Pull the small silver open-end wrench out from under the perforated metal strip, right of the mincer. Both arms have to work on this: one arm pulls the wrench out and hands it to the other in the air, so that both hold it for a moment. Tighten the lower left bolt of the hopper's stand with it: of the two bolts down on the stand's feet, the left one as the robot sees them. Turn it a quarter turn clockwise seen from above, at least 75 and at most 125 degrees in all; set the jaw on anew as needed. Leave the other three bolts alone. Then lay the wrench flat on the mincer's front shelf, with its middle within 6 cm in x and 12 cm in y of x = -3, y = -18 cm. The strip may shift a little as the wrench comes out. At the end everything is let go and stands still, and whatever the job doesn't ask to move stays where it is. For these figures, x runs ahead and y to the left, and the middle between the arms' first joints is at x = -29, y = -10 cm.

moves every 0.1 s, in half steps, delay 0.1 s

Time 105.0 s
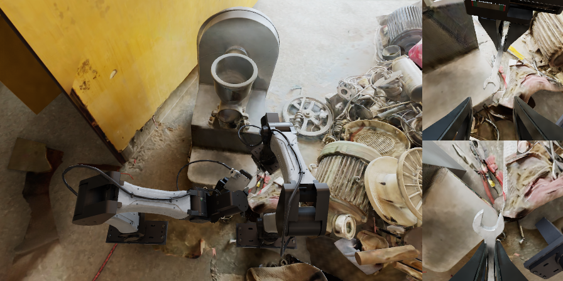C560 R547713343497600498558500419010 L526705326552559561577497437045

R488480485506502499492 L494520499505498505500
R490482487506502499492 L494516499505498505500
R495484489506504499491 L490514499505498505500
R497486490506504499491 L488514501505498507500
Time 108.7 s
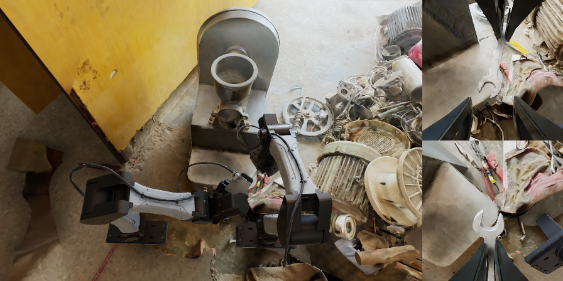C560 R545710341497600501557503418010 L526712327551560562576502435045

R502504498 L510518519496504502500
R501504496 L510516517
R501504496 L512508517498504500500
R501504496 L514502514
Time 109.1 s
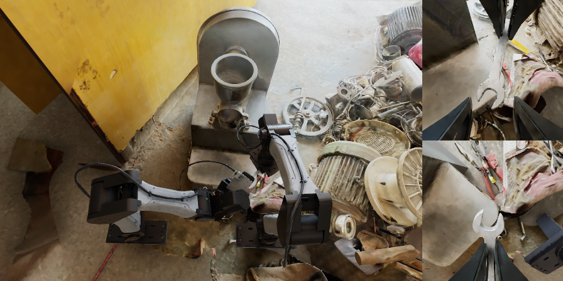C560 R545710341497600501557503418010 L527714329551561561576503435045

R502504498 L512498515498502498500
R502504498 L512496515498500496500
R502504498 L514490512499500494500
R501504496 L515484506501500496500
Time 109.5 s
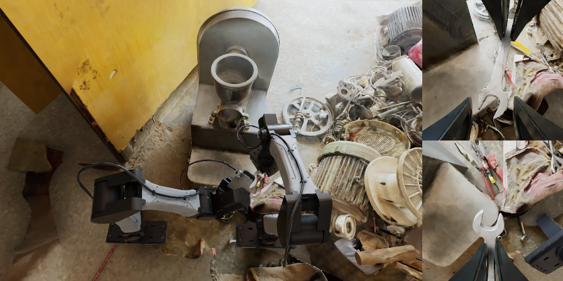C560 R545710341497600501557503418010 L528715331551560562576503435045

R501504496 L513486504501500496460
R502504498 L511486505501500496460
R502504498 L511484507501500496479
R500504498 L509484507501500496479
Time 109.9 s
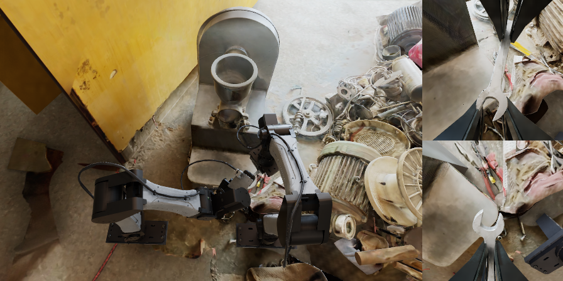C560 R545710341497600501557503418010 L529715331551560562576503435023

R500504498 L511484507501500496479
R500504498 L511484507
R500504498 L511484507
R500504498 L511484507
R500504496 L511484507
R500504498 L511484505
R500504498 L511484505
R500504496 L511484505
R500504496 L511484505
R500504498 L511484505
R500504498 L511484505
R500504498 L509484505
R500504496 L509486505
R498504496 L509486505
R498504496 L509486505
R498504496 L509486505500500498520
R498504496 L507486505500500498520
R498504496 L506486503500500496516
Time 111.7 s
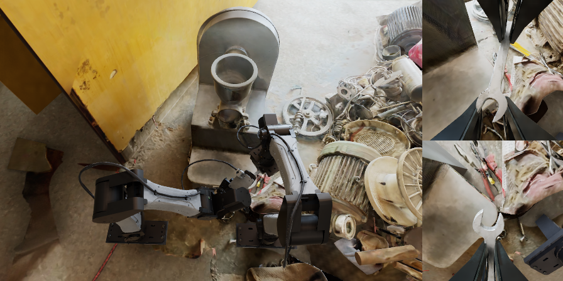C560 R546710341498600501557502418010 L531712332553558562576502434041

L490508499
L486514498
L486514498
L478510501498496498500
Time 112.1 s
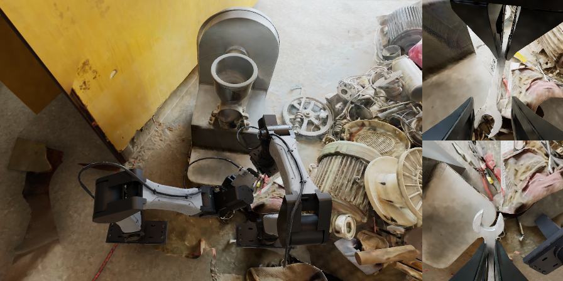C560 R546711341498600500557502418010 L532712332553557562575502434041

L470504504499492494500
L468504504499492494500
L466506504498492496500
L474514499498496502500
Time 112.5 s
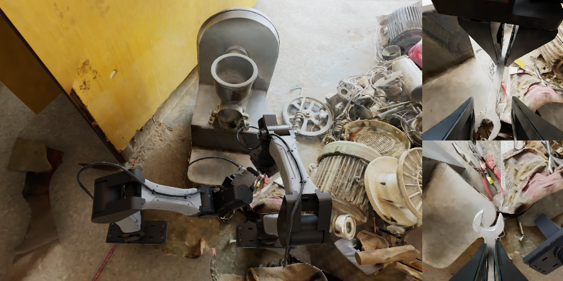C560 R546711341498600500557502418010 L532709332555554564576499435041

L479522497497498504500
L481524494497498506500
L481524494497498506500
L481524494497498506500
L481524494497498506500
L481524494497498506500
L481524494497498506500
L481524494497498506500
L483524494497498506500
L483524494497498504500
L485518496
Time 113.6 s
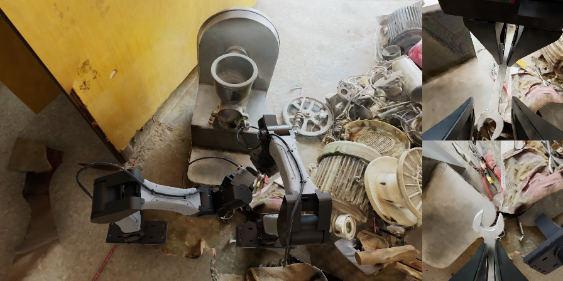C560 R546711341498600500557502418010 L531710333554555564576500435041

L488516498
L490514497
L490514497
L490514497
L491512495
L491512495
L492512497
L490512497
L492512497
L492512497
L492512497
L487514492497500504500
L484516486497498506500
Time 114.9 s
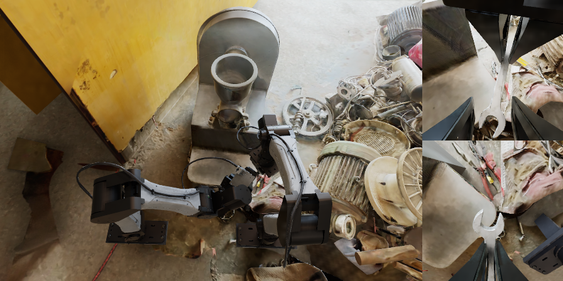C560 R546711341498600500557502418010 L531711333554555564577500436041

L484514488497498506500
L488510487497500504500
L492508487497502504500
L497504492498502502500
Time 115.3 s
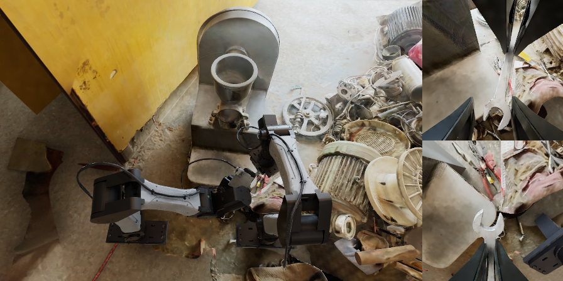C560 R546711341498600500557502418010 L529713332551558564577502437041

L505496495500502500500
L505496495
L505496495
L505496495
L505496495
L505496495
L505496495
L505496495
L506496497
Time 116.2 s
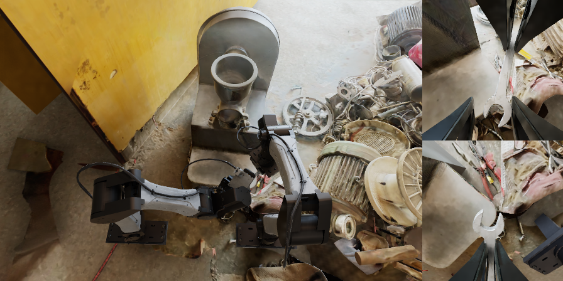C560 R546711341498600500557502418010 L529713332550559563577502436041

L504496500
L504496500
L504496500
L504496500
L504496500
L504496500
L504496500
L504496500
hold
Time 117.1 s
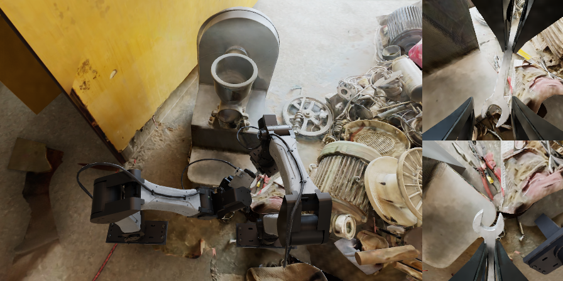C560 R545711341498600500557502418010 L529713331551558563577502436041

hold
hold
hold
L500502500500500500460
L500502500500500500460
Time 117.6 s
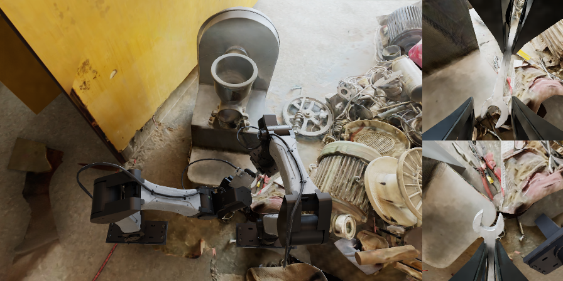C560 R545711341497600501556502418010 L529712331551558563577502436023

L498502500500500500478
L500502500500500500478
L498502500500500500478
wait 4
R500500500498498500535
R500500500500498500535
R500500502500498500524
